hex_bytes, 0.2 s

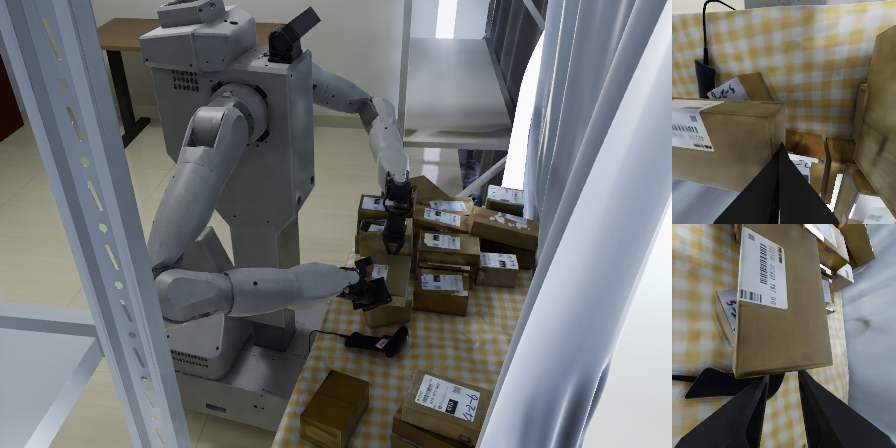R 133 1062 1176, 52 70 48, 84 -51 -17, 32. L 172 1063 1379, -7 97 -22, 20 23 95, 0. Base. Camera 1225, 0 56 83, 100 0 0

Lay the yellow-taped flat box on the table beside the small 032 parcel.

7868648198087B880FA3979383B8017C77F777BFFF800800800
